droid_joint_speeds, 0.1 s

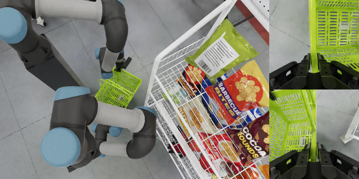R joints -211 50 82 -232 -49 -55, 275 -69 253, 45 49 -75, 53 -82 -22, 13. L joints -198 23 83 -194 -98 40, 389 228 250, -8 -12 -99, -84 -53 13, 15. Camera 197 -365 1726, 14 26 -96, 88 -47 0

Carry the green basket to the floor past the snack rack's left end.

[0.74, -0.02, -0.24, -0.34, -0.36, 1.02, 1.00, 0.20, -0.04, -0.12, 0.21, -0.02, 0.33, 1.00]
